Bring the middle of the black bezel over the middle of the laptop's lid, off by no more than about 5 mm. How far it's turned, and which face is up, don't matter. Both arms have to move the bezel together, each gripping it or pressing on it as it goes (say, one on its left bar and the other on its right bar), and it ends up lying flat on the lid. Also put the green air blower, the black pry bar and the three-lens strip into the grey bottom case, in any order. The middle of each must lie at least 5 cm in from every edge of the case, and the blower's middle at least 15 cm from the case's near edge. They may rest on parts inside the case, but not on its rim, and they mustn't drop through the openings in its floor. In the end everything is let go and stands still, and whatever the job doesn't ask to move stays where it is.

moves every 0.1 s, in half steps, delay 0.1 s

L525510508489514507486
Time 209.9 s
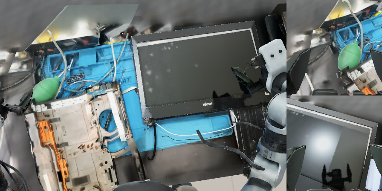C576 R560698323462563567588503547082e562687257 L424697307525558577596496472082e427686238

L550520515480530513486
L572530520471544520475
L580540521464550523481
L582546520462552527473
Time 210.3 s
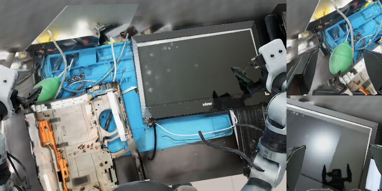C576 R560698323462563567588503547082e562687257 L433699311534568565589499455056e428681243

L580552517460552529481
L577556515458554528473
L570556516459552531480
L549566509470534526489
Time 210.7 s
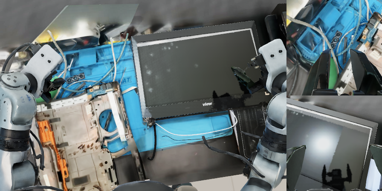C576 R560698323462563567588503547082e562687257 L450706315540585535569498428021e435674256

L532572504481516522500
L516564504490504513500
L513556506495502509500
L504548503499500506500
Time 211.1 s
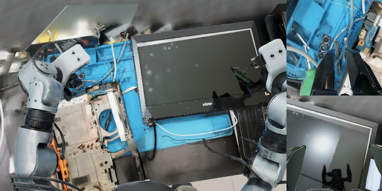C576 R560698323462563567588503547082e562687257 L457718316534592519560494420015e444675262

L502540502
L499520504
L503502506
L503496506
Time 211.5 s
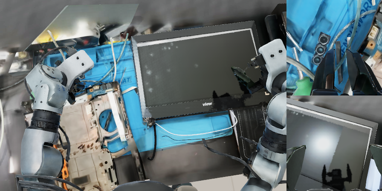C576 R560698323462563567588503547082e562687257 L457725315532593518561495421015e446678262

L503496505
L503494505
L503494505
L503494505
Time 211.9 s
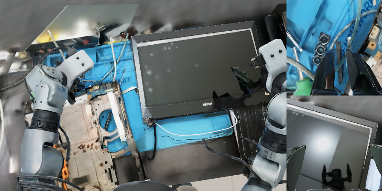C576 R560698323462563567588503547082e562687257 L457726315532593518561495421015e446678262

L503494505
L503494505
L503492505
L503492505
L503494505
L501494504
L501494504
L499500504500500500494
L497504504500500500494
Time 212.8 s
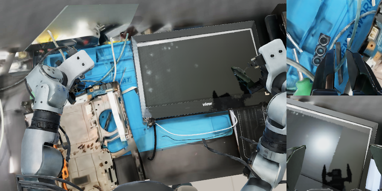C576 R560698323462563567588503547082e562687257 L457726315532593518561495421014e446678262

L497508504
L501510504
L501506504
hold
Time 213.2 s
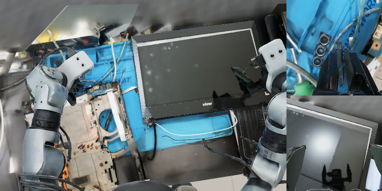C576 R560698323462563567588503547082e562687257 L457728315532593518561494421009e447678262

L502500502502500500509
L504500503502500500509
L504506503502500500506
L502512502
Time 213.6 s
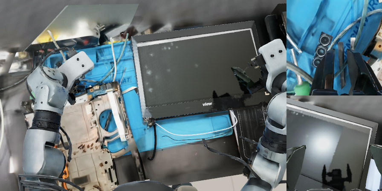C576 R560698323462563567588503547082e562687257 L457728316532593519561496421017e447679262

L502510500
L502508498
L502506498
L503506496
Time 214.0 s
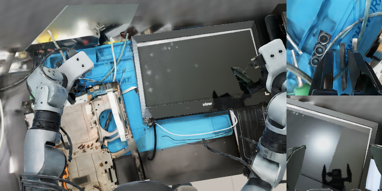C576 R560698323462563567588503547082e562687257 L457729316532593520561496421017e447679262

L503504496498502500482
L503504496498500500482
L503504496498502500493
L503504496498500500493
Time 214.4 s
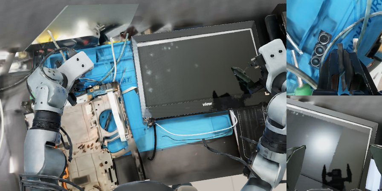C576 R560698323462563567588503547082e562687257 L457729316532593521561497421008e447679262

L503504496498500500493
L510492503500500498493
L517478510501500496493
L520466513503500494493
L520456517505500493493
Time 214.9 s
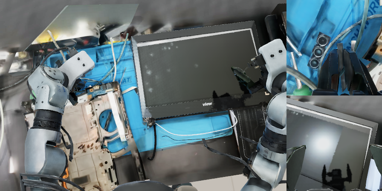C576 R560698323462563567588503547082e562687257 L458728317533592520561496421008e447679263

L517446510507500491493
L515434508507500491493
L514436504507502491493
L514444500505502491493
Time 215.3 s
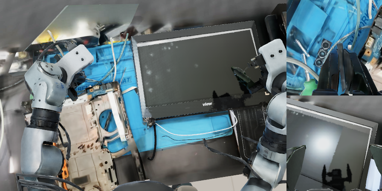C576 R560698323462563567588503547082e562687257 L459720318535591523562496421008e446676263

L512462502505502493493
L512476504
L510486503
L507488505
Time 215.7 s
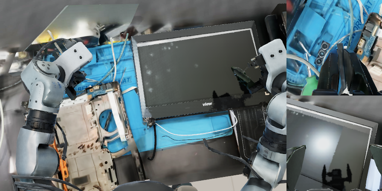C576 R560698323462563567588503547082e562687257 L460715318538589525561496421008e444675262

L505488505
L506490503
L508488503
L507488505
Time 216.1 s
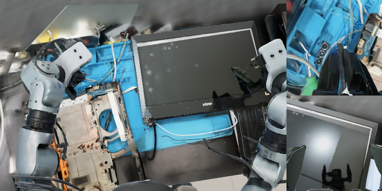C576 R560698323462563567588503547082e562687257 L460715318538589525561496421008e444675262

L506490503
L505490505
L505490505
L506490503
L508490503
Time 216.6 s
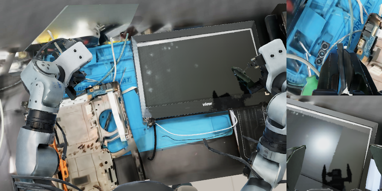C576 R560698323462563567588503547082e562687257 L460715318538589525561496421008e444675262

L508488503
L506490503
L506490503
L506476485500502500493
L509460463500504502493
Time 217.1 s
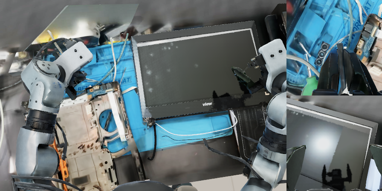C576 R560698323462563567588503547082e562687257 L460715318538589525561496421008e443675262

L512470425495514509493
L518490398488522514493
L522502384485528518493
L523502380485530520493
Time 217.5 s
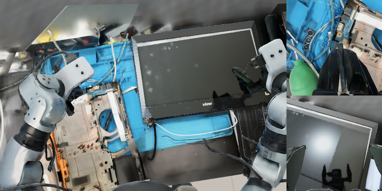C576 R560698323462563567588503547082e562687257 L460711304532593519555497417008e436675256

L518508398488524516493e468480471
L514516413490518513493e475484476
L513530437493510505493
L512536457498506502493
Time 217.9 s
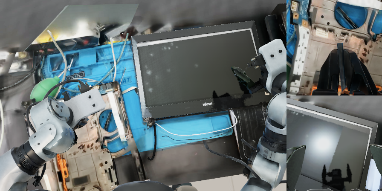C576 R560698323462563567588503547082e562687257 L462713287524597508544497410008e430673251

L507532479
L506524497
L504512503
L501502504
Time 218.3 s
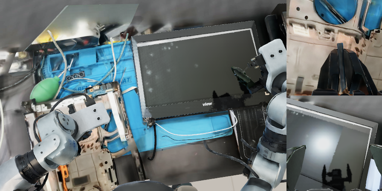C576 R560698323462563567588503547082e562687257 L463720282524597506542495409008e430677248

L499496506502498498514
L499498506500498498513
L499498504500498498509
hold
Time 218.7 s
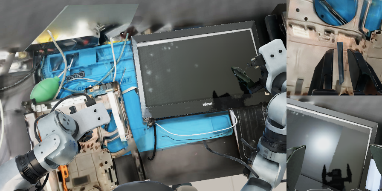C576 R560698323462563567588503547082e562687257 L463720283524597506542496409018e430678248

hold
hold
hold
hold
hold
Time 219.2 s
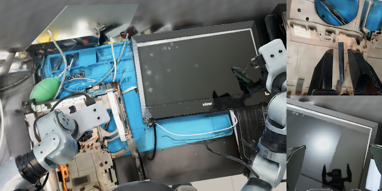C576 R560698323462563567588503547082e562687257 L463720283525597507542496409019e430678248

hold
hold
L497476504
L495452507
L476446525500486500508
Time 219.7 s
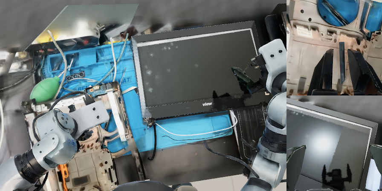C576 R560698323462563567588503547082e562687257 L463717284525597508542497409019e429676249

L461458535498472500508
L438480556500454500518
L426492568502442502514
L419500577504436503520
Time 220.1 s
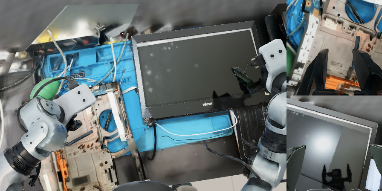C576 R560698323462563567588503547082e562687257 L456710291524596512558496419036e430671251

L413496585506434503514
L412498579506436503518
L415496573505440505512
L431498557503454505512
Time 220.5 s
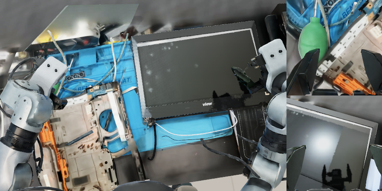C576 R560698323462563567588503547082e562687257 L443711305517596522584497446059e434670256

L444496543503464505507
L463498521501480504500
L481496509501492504500
L491492505
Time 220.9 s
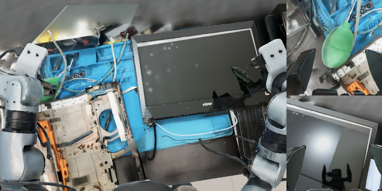C576 R560698323462563567588503547082e562687257 L435711311512596525593498464068e439668261

L497490506
L497490506
L497492506
L499492504
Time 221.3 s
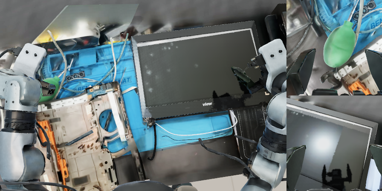C576 R560698323462563567588503547082e562687257 L434711311512596526594498465068e439668261

L499492504
L499492504
L497492504
L497492504
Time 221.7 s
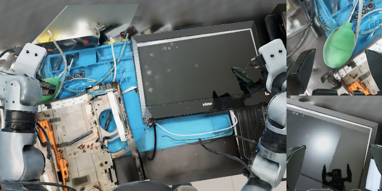C576 R560698323462563567588503547082e562687257 L435711311512596526593498464068e439668261

L497492504
L497492504
L497492504
L498494502
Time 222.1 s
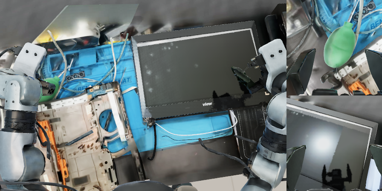C576 R560698323462563567588503547082e562687257 L434711312512596526593498464068e440668261

L498496502
L498496502
L498496502
L498496502
L498496502
L500496502
L500496502
L500496502
L500496502
L503514505
L507534507
L505544505
L502542502
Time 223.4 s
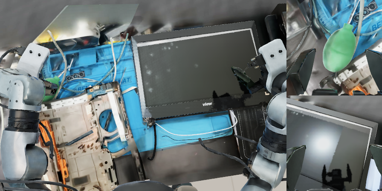C576 R560698323462563567588503547082e562687257 L435714312510596526593500464068e441670261

L500538502
L502536502
L502522500
L504510501
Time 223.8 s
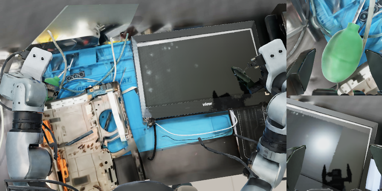C576 R560698323462563567588503547082e562687257 L435721313509596526593501464068e441673261

L504504499500500498494
L504504499500500498494
L504502499500500498488
L502502498500500498488
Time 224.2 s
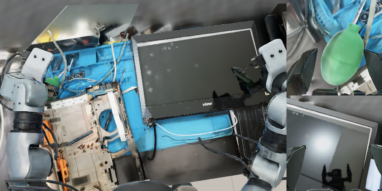C576 R560698323462563567588503547082e562687257 L435721313509596527593501464061e441674261

L502502498500500498488
L502504498498500498488
L500502498498498498488
L500502498498498500488
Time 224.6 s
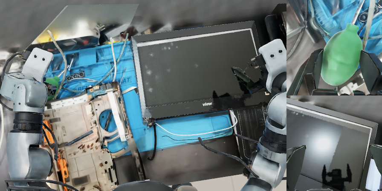C576 R560698323462563567588503547082e562687257 L435721313510596527593501464045e441674261

L500502498500500500488
L500502498500500500488
L502502498500500500488
L500502498500500498494
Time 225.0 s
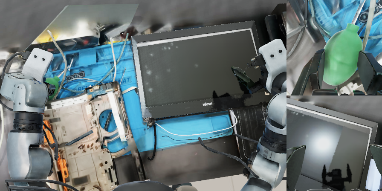C576 R560698323462563567588503547082e562687257 L435721313509596527593501464040e442674261

L500502498500500498494
L505494511498500498494
L509486521498500498504
L507470523502502500500
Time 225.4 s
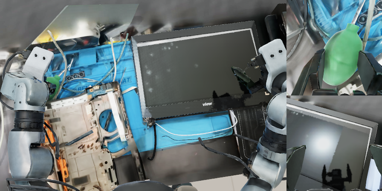C576 R560698323462563567588503547082e562687257 L436720314510596527593500464040e442673262

L496462514504504501500
L495448503506508501500
L498436498508512499500
L505440493506512499500
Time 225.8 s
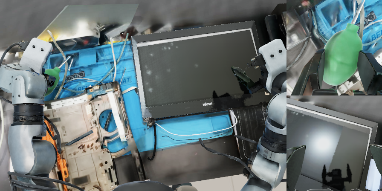C576 R560698323462563567588503547082e562687257 L436713316513595529592500462040e444668263

L511450491506512499500
L509472495502508498500
L506488497
L506498499
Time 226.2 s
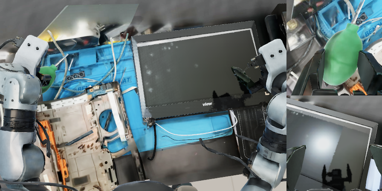C576 R560698323462563567588503547082e562687257 L437705315514594532590501457040e440666261

L504498501
hold
hold
L513500476502510498500
L525500453502520498500
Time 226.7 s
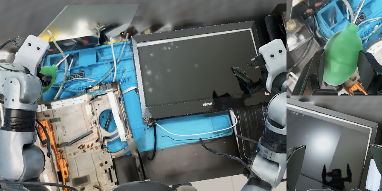C576 R560698323462563567588503547082e562687257 L437705315514594531590501456040e439666260

L547498422503536496500
L566492404505548493500
L572492387505554493500
L579488382507556491500
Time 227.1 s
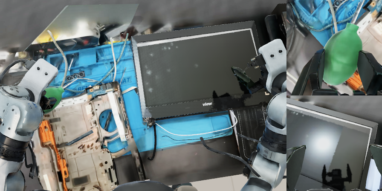C576 R560698323462563567588503547082e562687257 L442707300520594528580501439040e429671250

L575486385507554491500
L568484388509552493500
L555492411509540495500
L542502427506528497500
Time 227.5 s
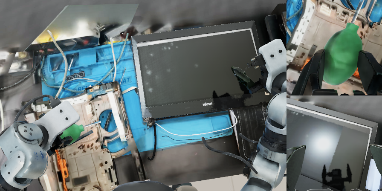C576 R560698323462563567588503547082e562687257 L454707279532593521557499418039e423674237

L527516449505514497500e493514467
L517528462502506498500e496516469
L509530477
L505530491
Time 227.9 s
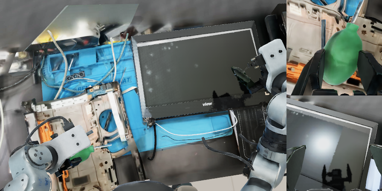C576 R560698323462563567588503547082e562687257 L458710270534592519549500413039e422677231

L501520496
L500510498
L498504498500498500531
L498504498500498500531
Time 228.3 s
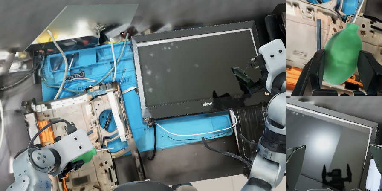C576 R560698323462563567588503547082e562687257 L459713269535591520548500412045e422679230

L496504497500498500519
L494504497
L496502497
L496502499
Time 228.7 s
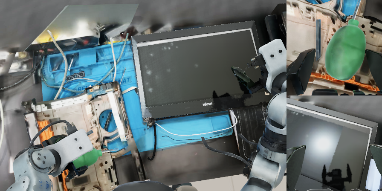C576 R560698323462563567588503547082e562687257 L459713269536591520548500412069e422679229

L496502497
L496502499
L496502499
L496502497
L496504497
L496502497
L496502497
L496504497
L496504497
L496504497
L496502497
L496502497
L496504497
L496504497
L496476501
L495450505
L494444527499488496495
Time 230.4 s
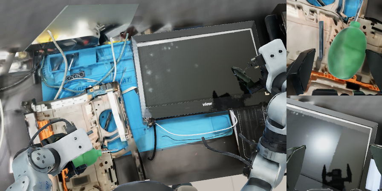C576 R560698323462563567588503547082e562687257 L459710271535591522548503412069e422678231

L494456546499476490495
L491486581502458482488
L490508604505446477488
L486524617508438475488
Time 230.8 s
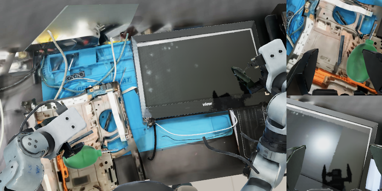C576 R560698323462563567588503547082e562687257 L459702283536587534561505421058e423673238

L481526619511436477488
L481524594506434487488
L480518572503430494488
L485516550497430495488
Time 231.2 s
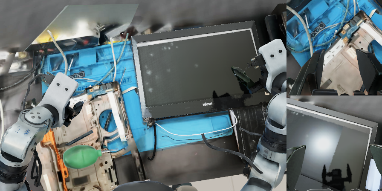C576 R560698323462563567588503547082e562687257 L456706304527580554587503451040e430681247

L492520545497432495488
L487518547499432496488e528514520
L485518546501430496490e528512518
L490532541495436495491
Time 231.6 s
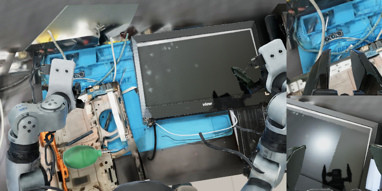C576 R560698323462563567588503547082e562687257 L454709313503580560600502491023e437685253

L494538540491444495494
L487548535486454498500
L484558528484462498500
L485560520482470498500
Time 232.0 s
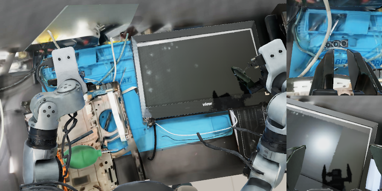C576 R560698323462563567588503547082e562687257 L454716320488583554597500522017e444686258

L490554517484474498500
L493534509490484499500
L494518503496492501500
L496504501
